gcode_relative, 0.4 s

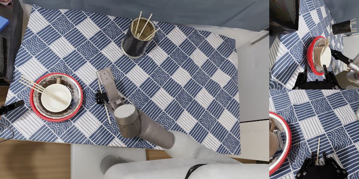R 342 97 35, 54 22 -81, 38 -93 1, 21. L 282 388 95, 48 -70 -53, 5 -58 81, 43. Camera 152 181 840, 23 -26 -94, -6 -97 25

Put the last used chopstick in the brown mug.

T1 G91 G1 X1.0 Y-0.3 Z-8.8 A0.1 B0.4 C0.0 S21.3
